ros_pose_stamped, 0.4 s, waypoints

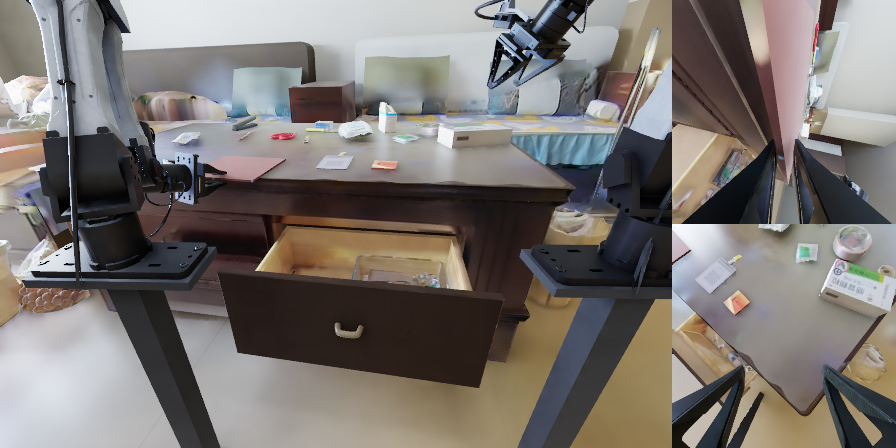R 366 -282 190, 45 33 -83, 58 -82 -1, 83. L 345 325 2, 83 -48 -28, 27 -11 96, 21. Camera -315 8 225, 89 7 -46, 6 -100 -3
right_pose: {position: {x: 0.3662, y: -0.2822, z: 0.1904}, orientation: {x: -0.911, y: -0.288, z: -0.279, w: 0.094}}
right_gripper: {position: 0.0827}
left_pose: {position: {x: 0.3453, y: 0.3247, z: 0.0022}, orientation: {x: 0.685, y: 0.416, z: 0.291, w: 0.523}}
left_gripper: {position: 0.0213}

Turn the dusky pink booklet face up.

right_pose: {position: {x: 0.3655, y: -0.2824, z: 0.1894}, orientation: {x: -0.912, y: -0.288, z: -0.277, w: 0.093}}
right_gripper: {position: 0.0830}
left_pose: {position: {x: 0.3458, y: 0.3250, z: 0.0033}, orientation: {x: 0.685, y: 0.410, z: 0.295, w: 0.524}}
left_gripper: {position: 0.0097}
